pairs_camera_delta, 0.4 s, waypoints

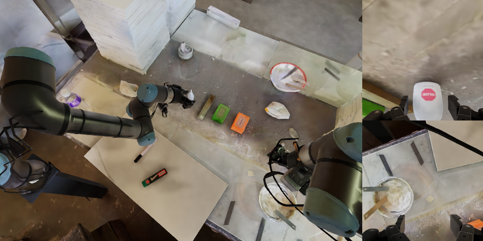R 319 164 622, 0 40 91, -64 -70 31, 72. L 45 -121 1011, 61 -3 79, -50 -79 35, 64. Camera 907, 0 -41 -91

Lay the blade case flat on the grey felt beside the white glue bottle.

R: position x=-1 y=+0 z=+0 rotation rx=-0.2 ry=-0.3 rz=-0.5 | L: position x=-9 y=-3 z=-27 rotation rx=-1.7 ry=-2.7 rz=+1.2 grip=+1
